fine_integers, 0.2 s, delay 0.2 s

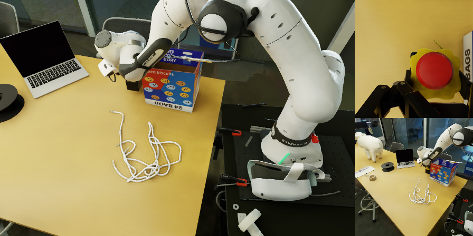R 656 -323 64, -8 -44 -90, -99 13 2, 65. Camera 339 521 839, 7 -62 -78, -99 -11 0
65573,-32348,6395,18239,-20646,4041,6493

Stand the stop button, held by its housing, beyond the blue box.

66987,-33071,4021,17992,-20656,4486,2435
